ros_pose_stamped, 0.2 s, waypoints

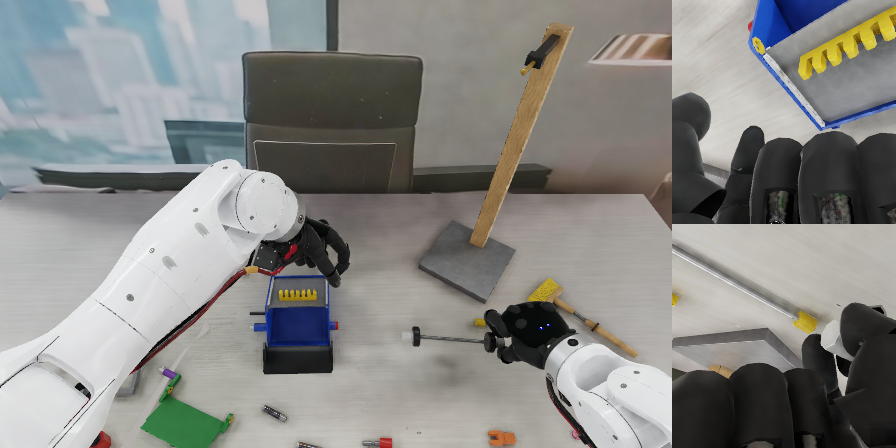R 420 -297 53, 12 33 -94, -99 14 -7, 12, tips -11 -135 189, -5 -154 187, -19 -117 104, -8 -115 99, 5 -116 88. L 506 -22 122, -52 -50 -69, 82 -6 -57, 28, tips -20 137 199, -14 167 193, -13 122 113, 1 121 103, 13 122 90. Camera 90 -16 695, 69 -1 -73, -2 -100 0
right_pose: {position: {x: 0.4196, y: -0.2974, z: 0.0533}, orientation: {x: -0.650, y: 0.739, z: 0.086, w: 0.155}}
right_gripper: {position: 0.0125}
right_thumb: {thumb_x: -0.0113, thumb_y: -0.1354, thumb_z: 0.1894}
right_index: {index_x: -0.0049, index_y: -0.1539, index_z: 0.1870}
right_middle: {middle_x: -0.0191, middle_y: -0.1174, middle_z: 0.1044}
right_ring: {ring_x: -0.0085, ring_y: -0.1154, ring_z: 0.0985}
right_little: {little_x: 0.0048, little_y: -0.1162, little_z: 0.0879}
left_pose: {position: {x: 0.5059, y: -0.0225, z: 0.1221}, orientation: {x: -0.613, y: -0.686, z: 0.390, w: 0.032}}
left_gripper: {position: 0.0280}
left_thumb: {thumb_x: -0.0197, thumb_y: 0.1375, thumb_z: 0.1994}
left_index: {index_x: -0.0138, index_y: 0.1675, index_z: 0.1927}
left_middle: {middle_x: -0.0130, middle_y: 0.1219, middle_z: 0.1133}
left_ring: {ring_x: 0.0012, ring_y: 0.1211, ring_z: 0.1027}
left_little: {little_x: 0.0132, little_y: 0.1220, little_z: 0.0904}

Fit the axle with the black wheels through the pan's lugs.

right_pose: {position: {x: 0.4302, y: -0.2689, z: 0.0552}, orientation: {x: -0.634, y: 0.753, z: 0.082, w: 0.156}}
right_gripper: {position: 0.0000}
left_pose: {position: {x: 0.5031, y: -0.0479, z: 0.1074}, orientation: {x: -0.628, y: -0.668, z: 0.395, w: 0.063}}
left_gripper: {position: 0.0306}
left_thumb: {thumb_x: -0.0195, thumb_y: 0.1377, thumb_z: 0.1993}
left_index: {index_x: -0.0136, index_y: 0.1673, index_z: 0.1926}
